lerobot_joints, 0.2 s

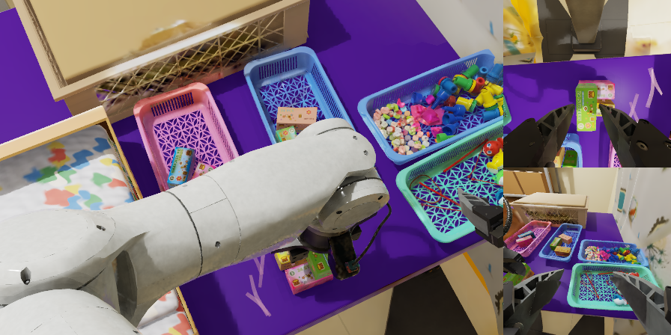R joints -148 -75 93 -132 10 17 -1, 262 -209 173, 81 12 -58, 15 -99 1, 79. L joints 34 -67 12 -91 39 -10 -68, 289 16 59, -1 0 -100, -2 100 0, 39. Camera 66 187 869, 42 -14 -90, -33 -94 -1
{"right_j1.pos": -148.3, "right_j2.pos": -75.3, "right_j3.pos": 93.1, "right_j4.pos": -131.9, "right_j5.pos": 10.4, "right_j6.pos": 16.8, "right_j7.pos": -0.8, "right_grip.pos": 100, "left_j1.pos": 34.2, "left_j2.pos": -66.6, "left_j3.pos": 11.7, "left_j4.pos": -91.5, "left_j5.pos": 39.5, "left_j6.pos": -10.3, "left_j7.pos": -68.3, "left_grip.pos": 49}

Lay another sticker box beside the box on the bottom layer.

{"right_j1.pos": -148.3, "right_j2.pos": -75.3, "right_j3.pos": 93.1, "right_j4.pos": -131.9, "right_j5.pos": 10.4, "right_j6.pos": 16.8, "right_j7.pos": -0.8, "right_grip.pos": 100, "left_j1.pos": 34.1, "left_j2.pos": -66.5, "left_j3.pos": 11.7, "left_j4.pos": -91.7, "left_j5.pos": 39.6, "left_j6.pos": -10.1, "left_j7.pos": -68.5, "left_grip.pos": 49}
